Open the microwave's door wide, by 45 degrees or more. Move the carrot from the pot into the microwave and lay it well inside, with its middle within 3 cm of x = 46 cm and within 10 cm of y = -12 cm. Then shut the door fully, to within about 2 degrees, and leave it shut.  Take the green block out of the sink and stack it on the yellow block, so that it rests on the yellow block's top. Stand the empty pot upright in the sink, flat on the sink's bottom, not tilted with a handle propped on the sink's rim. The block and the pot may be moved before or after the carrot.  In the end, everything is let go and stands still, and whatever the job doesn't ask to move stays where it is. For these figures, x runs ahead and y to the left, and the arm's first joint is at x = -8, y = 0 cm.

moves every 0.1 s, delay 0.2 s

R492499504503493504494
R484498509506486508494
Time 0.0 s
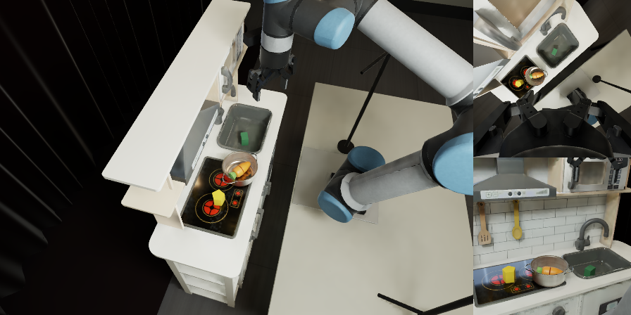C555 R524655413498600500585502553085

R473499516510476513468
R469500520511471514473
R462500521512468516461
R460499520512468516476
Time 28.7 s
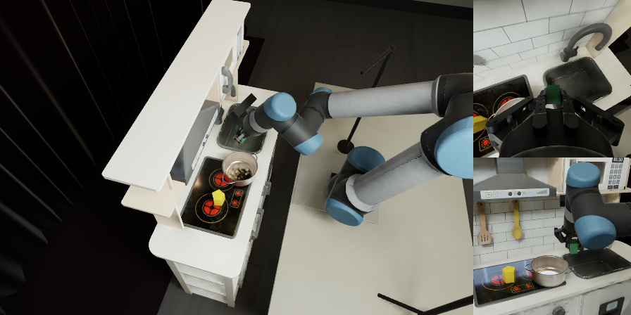C555 R500708418459585532554495584025

R486500455497473500490
R487504460497476500490
R490507470498482500490
R493508475498486500490
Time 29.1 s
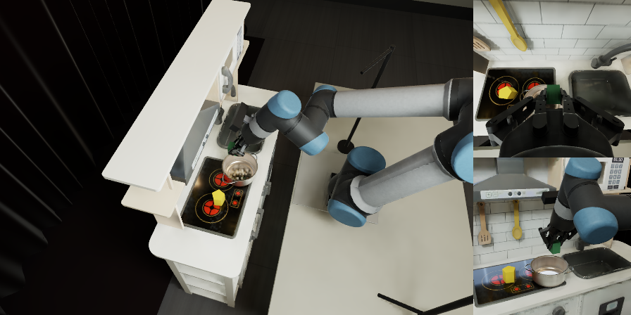C555 R495707401451586512522499598025

R496505487499493500490
R498503494500497500490
hold
hold
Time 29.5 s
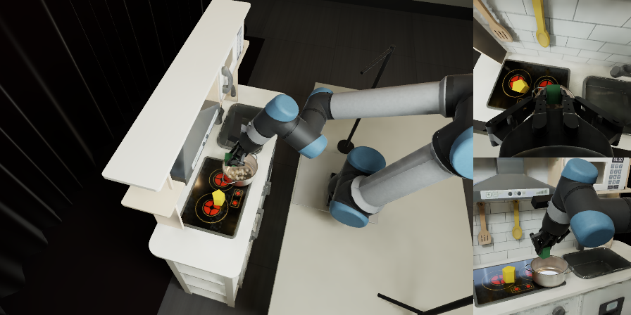C555 R493709395450587505511501599025

hold
hold
R496493488
R493487477
R487491461
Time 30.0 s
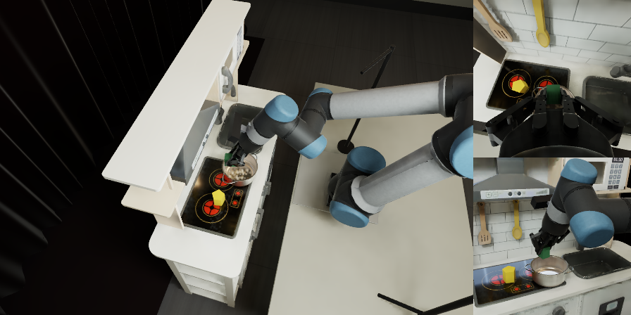C555 R493709394450587505510500599025

R483500455499499500490
R481511453
R482515458
R486518467
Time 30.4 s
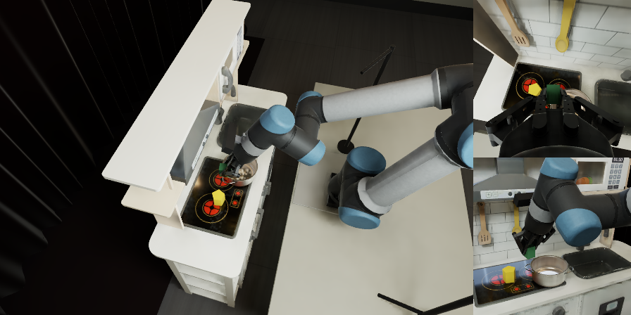C555 R488708379450587504509501600025

R489517473
R494515485
R496514493501501501490
R498508500
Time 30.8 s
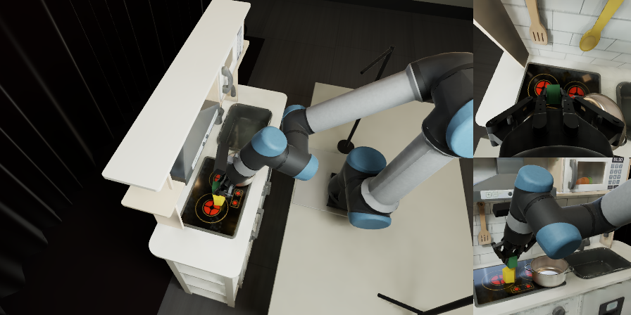C555 R484715368451587504509501600025

R500504500
hold
hold
hold
